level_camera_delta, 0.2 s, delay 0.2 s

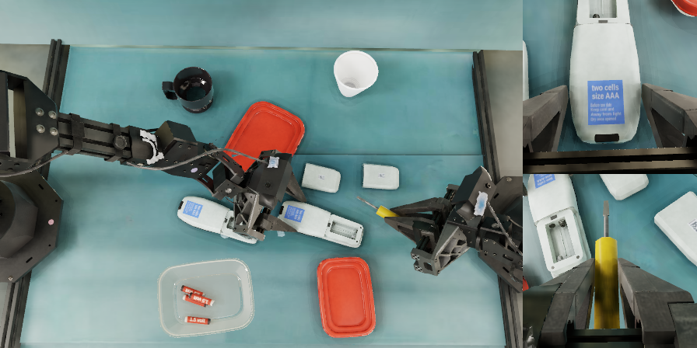R 224 774 159, -74 57 36, 57 24 78, 15. L 61 813 171, 73 64 -25, -32 -1 -95, 53. Camera 835, 0 96 29, 100 0 0

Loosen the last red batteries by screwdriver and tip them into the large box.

R513527501527503497485 L503498502502500499460
